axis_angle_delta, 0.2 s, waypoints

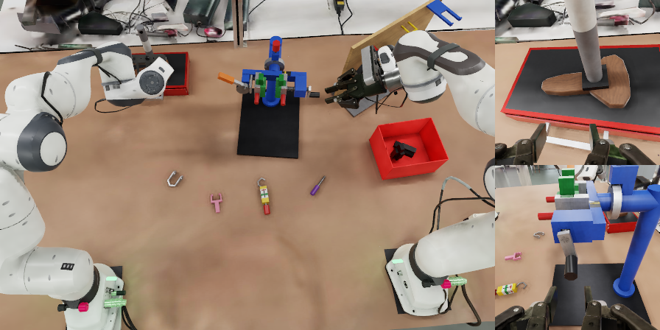R 497 -265 287, 11 83 -55, 99 -13 0, 35. L 700 357 132, 59 25 -77, 15 -97 -21, 52. Camera -164 24 1267, 41 -2 -91, -6 -100 -1

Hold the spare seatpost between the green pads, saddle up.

right position: 0.0 0.0 0.0; rotation: 0.84 0.22 0.50 0.6; gripper: 3.4
left position: 1.9 -0.8 2.5; rotation: 0.10 -0.99 0.07 16.1; gripper: 5.2
